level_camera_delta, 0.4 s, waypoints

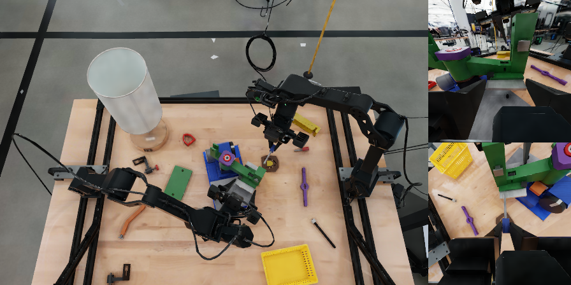R 187 911 383, -13 89 -43, -82 14 56, 12. L 86 955 256, 50 27 83, 85 3 -52, 68. Camera 1049, -1 92 40, 100 1 0

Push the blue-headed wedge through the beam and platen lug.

R482513501501494514488 L500500500500500500459
